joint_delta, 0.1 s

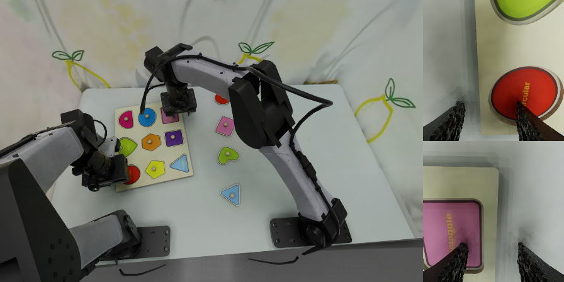R joints 42 144 126 -64 4 32, 391 106 18, 14 3 -99, 16 -99 0, 49. L joints 20 75 32 -46 2 10, 167 284 16, 3 -3 -100, 15 -99 4, 50. Camera -37 48 599, 48 -6 -88, -7 -100 3

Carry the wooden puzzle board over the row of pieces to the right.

R502518509506504505485 L497506489534485503481
